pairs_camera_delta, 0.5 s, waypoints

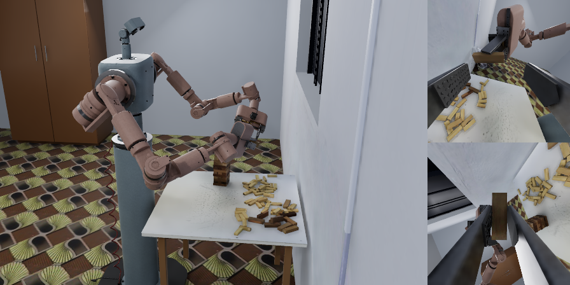R 161 -1 1802, 46 5 89, -41 90 16, 21. L 154 -43 1876, -18 54 -83, -93 -36 -3, 82. Camera 946, 0 -94 -34

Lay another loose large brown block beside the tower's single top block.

R: position x=-3 y=-33 z=+6 rotation rx=+11.7 ry=+1.6 rz=+2.0 grip=-12 | L: position x=+9 y=-6 z=-25 rotation rx=-11.8 ry=-5.5 rz=+4.5 grip=+1
